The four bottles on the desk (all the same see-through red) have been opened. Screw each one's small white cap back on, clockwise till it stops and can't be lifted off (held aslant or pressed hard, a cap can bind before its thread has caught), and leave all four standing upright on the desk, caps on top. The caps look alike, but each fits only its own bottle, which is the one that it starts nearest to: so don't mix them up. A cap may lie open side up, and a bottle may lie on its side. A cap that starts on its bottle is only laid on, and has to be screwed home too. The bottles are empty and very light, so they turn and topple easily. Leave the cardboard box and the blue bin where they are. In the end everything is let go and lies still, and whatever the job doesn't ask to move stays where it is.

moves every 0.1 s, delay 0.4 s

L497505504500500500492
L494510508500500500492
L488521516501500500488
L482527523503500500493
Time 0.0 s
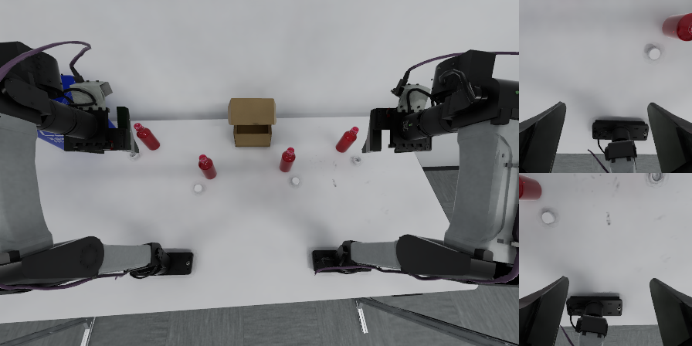C564 R587604321501589546600499502087 L408604319498589545600500503087

L482524525504500500500
L483523529507500500492
L483524532508501500492
L482528531508501500495
L480528533509500500493
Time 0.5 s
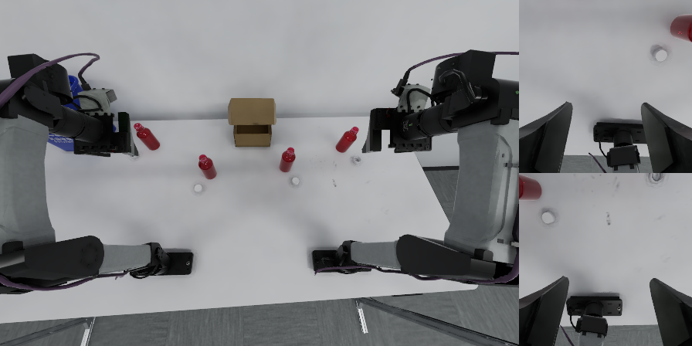C564 R587604321501589546600499502087 L405611320498591542600500505073

L479529534510500500493
L479528534510500500495
L478528534511500500500
L477528534512500500500
L477527533512500500500
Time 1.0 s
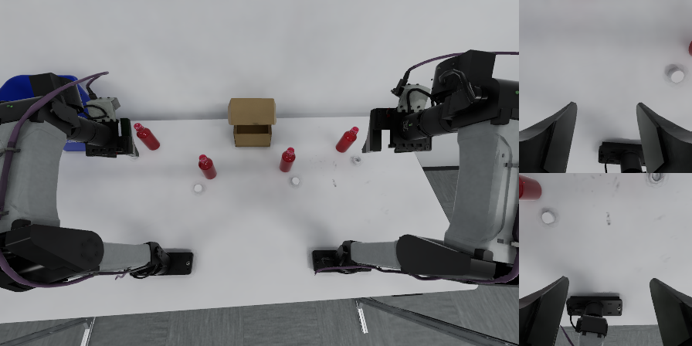C564 R587604321501589546600499502087 L397625328495590544600501508061

L476527534513499501500
L476527534514499501500
L476526534514499501500
L474525534514499501500
L473524534515499501500
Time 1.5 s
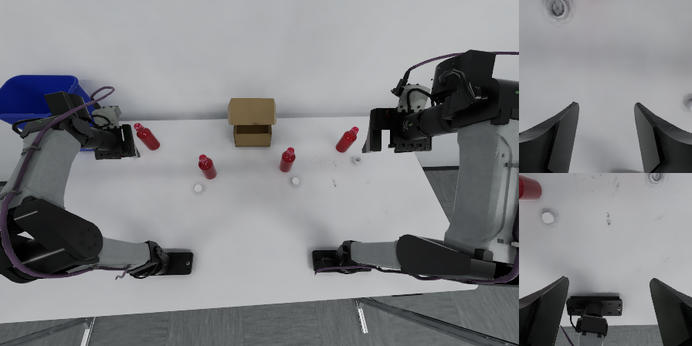C564 R587604321501589546600499502087 L389639335493587549599501512059

L473524533515499502500
L481514526513500501500
L483509525513500502500
L484506524513501501500
L484509522512500501500
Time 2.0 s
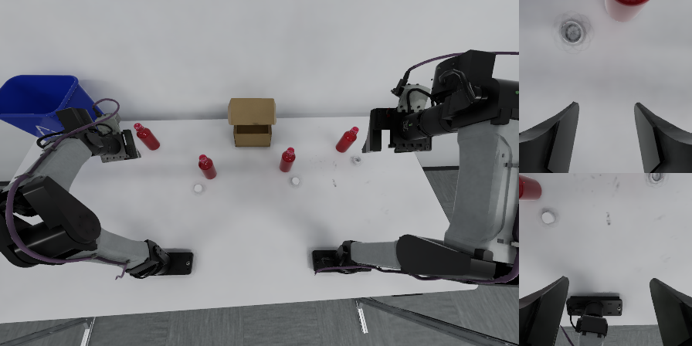C564 R587604321501589546600499502087 L379653342490582557598500517059

L485511519509500500500
L488509516508501500500
L491504515508501500500
L492502513508501500500
L493503512507501500500
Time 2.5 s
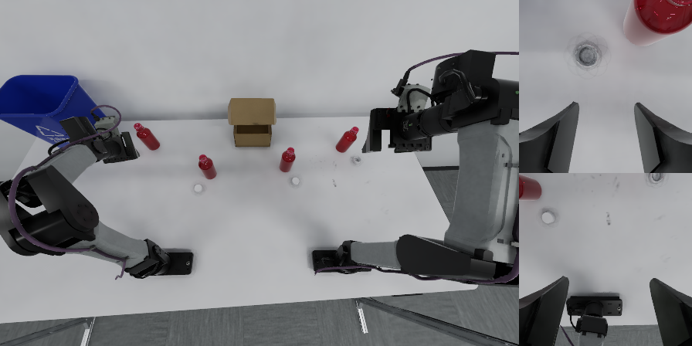C564 R587604321501589546600499502087 L373660348487576564598501520059

L493504511506501500500
L493505510506501499500
L494505510506501499500
L495503509505501499500
L497501508504501499500
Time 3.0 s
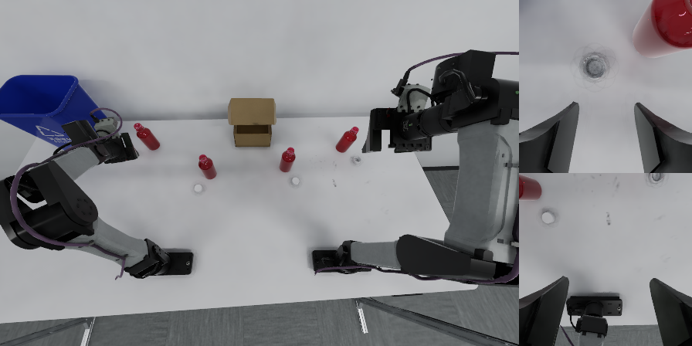C564 R587604321501589546600499502087 L370662350485573567598501520059

L499500507504501499500
L499499506504501499500
L499499506503501499500
L500500505503501499500
L500500504503501499500
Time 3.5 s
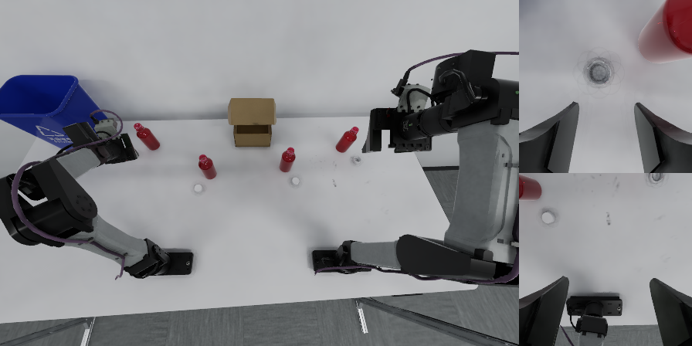C564 R587604321501589546600499502087 L368665351484571569598501521059

L499499503
hold
hold
hold
hold
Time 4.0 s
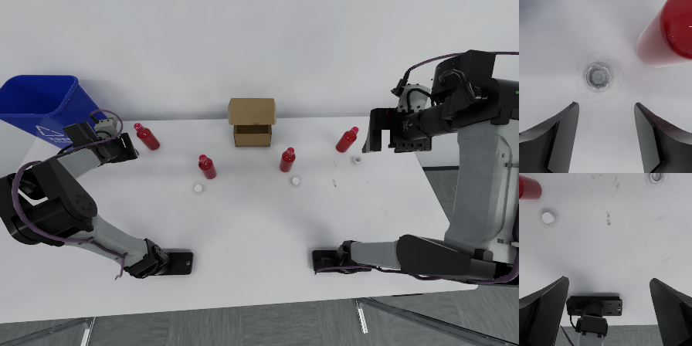C564 R587604321501589546600499502087 L368664352485569570598501520059

hold
L499503502
L498505504
L495510510
R499500500 L492512516
R492501502502497501500 L489511520
R486501504503495502500 L487507524503500502500
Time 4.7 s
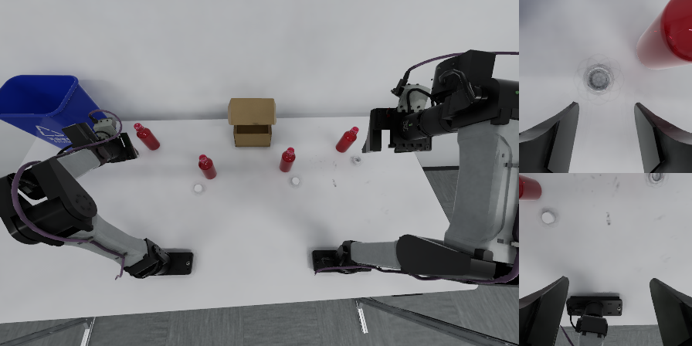C564 R587604321501589546600499502087 L368665353486569571598500520059

R473502507506491504494 L488503522504500502494
R463499509509488507494 L490502519504500503494
R455498510512486509493 L493502514504500502500
R452496512513485510500 L494501512503500502500
R451497512513485511495 L495500510503500502500
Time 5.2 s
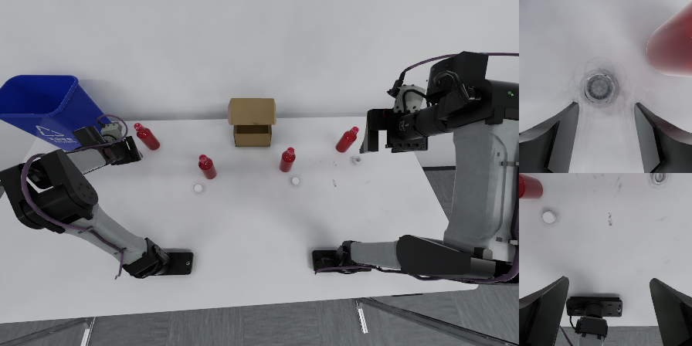C564 R585605322499589546600499504086 L366675356487572569598498520058

R450496513513485512500 L497502507
R450497513513485513495 L498502505
R449495512514485513500 L499502503
R449494511514485513494 L500502502499500500494
R448493511514484514500 L500502502499500500494
